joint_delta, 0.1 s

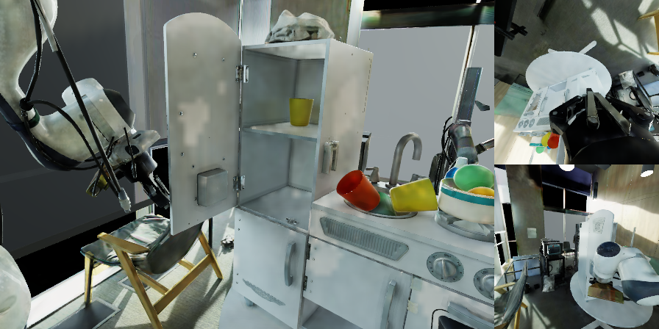R joints -2 -15 28 -149 -40 141 97, 450 134 -36, 39 -36 -85, 65 76 -2, 2. Camera -49 -356 265, 85 47 -25, 49 -87 4

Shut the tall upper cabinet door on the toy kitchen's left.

R502436407428547577358499
